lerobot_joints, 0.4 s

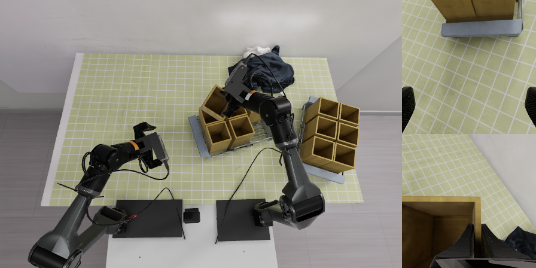R joints 17 86 -97 18 57 -49, 385 -121 350, 62 45 -65, 76 -55 34, 6. L joints -23 65 -62 -20 57 54, 244 112 252, 42 -46 -78, -90 -35 -28, 99. Camera 3 0 982, 35 -5 -94, -4 -100 4
{"right_j1.pos": 16.8, "right_j2.pos": 85.6, "right_j3.pos": -97.4, "right_j4.pos": 18.5, "right_j5.pos": 57.3, "right_j6.pos": -48.9, "right_grip.pos": 6, "left_j1.pos": -22.6, "left_j2.pos": 65.0, "left_j3.pos": -62.4, "left_j4.pos": -20.2, "left_j5.pos": 56.8, "left_j6.pos": 54.1, "left_grip.pos": 99}

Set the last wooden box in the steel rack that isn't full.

{"right_j1.pos": 5.9, "right_j2.pos": 80.1, "right_j3.pos": -93.4, "right_j4.pos": 18.8, "right_j5.pos": 61.0, "right_j6.pos": -47.7, "right_grip.pos": 0, "left_j1.pos": -20.1, "left_j2.pos": 61.6, "left_j3.pos": -59.7, "left_j4.pos": -21.6, "left_j5.pos": 55.4, "left_j6.pos": 48.5, "left_grip.pos": 100}
